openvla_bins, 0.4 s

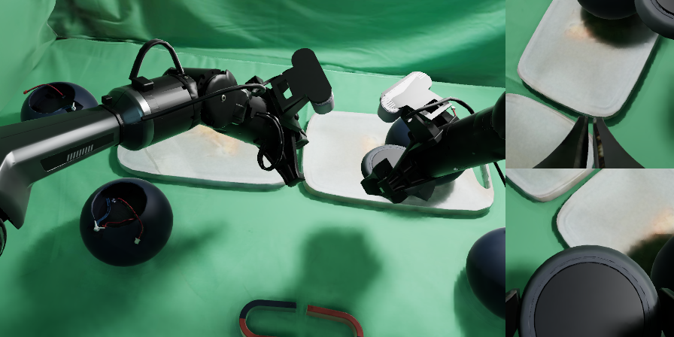R 200 -2 598, -32 21 92, 78 -50 38, 91. L 66 -42 609, 56 15 81, 33 86 -38, 3. Camera 615, 0 -60 -80

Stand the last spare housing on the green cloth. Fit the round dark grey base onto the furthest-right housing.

153 103 138 130 147 157 220 162 131 132 118 140 108 7
